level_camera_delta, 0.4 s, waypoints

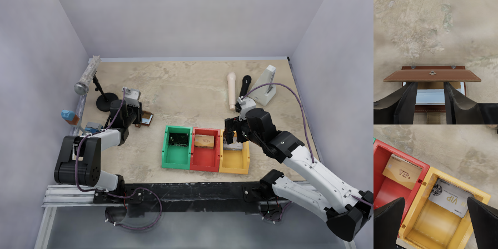R 185 771 391, -36 63 69, 92 10 39, 81. L -231 869 541, 21 47 86, 97 0 -24, 30. Camera 933, 0 88 48, 100 0 0

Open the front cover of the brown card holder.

R438469539509472497499 L502503522474501498493
